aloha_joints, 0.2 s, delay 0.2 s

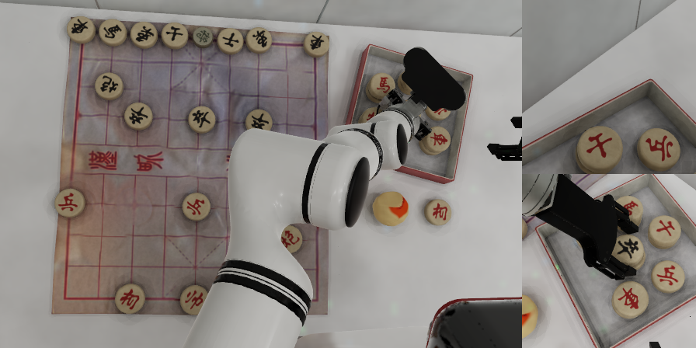R joints 37 50 -147 -94 -85 -37 161, 349 -282 112, 25 26 -93, 71 -71 -1, 57. L joints -98 -120 19 -43 -16 3 53, 408 -150 38, 37 -44 -82, -77 -64 0, 58. Camera 153 209 870, 17 -11 -98, -1 -99 11
[-1.707, -2.094, 0.328, -0.751, -0.275, 0.060, 0.933, 0.93, 0.647, 0.880, -2.562, -1.632, -1.478, -0.650, 2.806, 0.91]

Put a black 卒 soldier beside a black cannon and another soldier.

[-1.705, -2.095, 0.328, -0.750, -0.275, 0.060, 0.933, 0.62, 0.647, 0.880, -2.562, -1.632, -1.478, -0.650, 2.806, 0.93]
